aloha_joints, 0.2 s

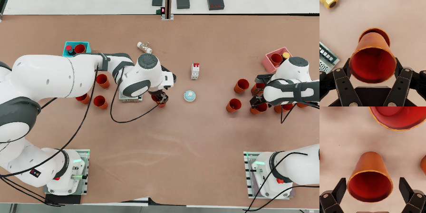R joints 17 -6 -14 -163 -4 146 3, 302 -507 64, -19 -2 -98, 7 -100 1, 88. L joints -28 16 -25 -125 7 143 -19, 330 57 132, 1 -8 -100, -65 -76 5, 69. Camera -39 29 1061, 32 2 -95, 1 -100 -1
[-0.491, 0.271, -0.441, -2.186, 0.128, 2.490, -0.330, 0.77, 0.303, -0.111, -0.248, -2.851, -0.068, 2.544, 0.049, 0.99]

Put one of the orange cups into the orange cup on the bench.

[-0.510, 0.369, -0.430, -2.069, 0.158, 2.386, -0.356, 0.32, 0.305, -0.119, -0.248, -2.875, -0.064, 2.574, 0.039, 1.00]
